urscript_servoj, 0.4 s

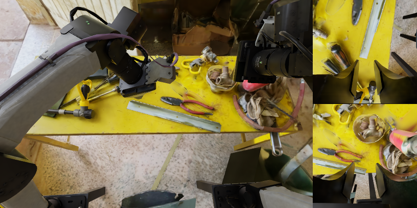R joints 7 82 79 -51 7 10, 345 -282 207, 59 -5 -81, -9 -100 0, 47. L joints -35 118 112 -69 24 55, 333 22 148, -3 -47 -88, -100 6 0, 33. Camera 96 -5 613, 38 -4 -92, -5 -100 3
servoj([0.1280, 1.4356, 1.3745, -0.8885, 0.1230, 0.1707]) # right
rq_move(119) # right
servoj([-0.6165, 2.0560, 1.9561, -1.1969, 0.4114, 0.9580]) # left
rq_move(159) # left

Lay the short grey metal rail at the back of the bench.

servoj([0.1303, 1.4290, 1.3757, -0.8834, 0.1272, 0.1728]) # right
rq_move(121) # right
servoj([-0.6821, 2.2767, 2.1711, -1.3034, 0.4952, 1.1648]) # left
rq_move(161) # left
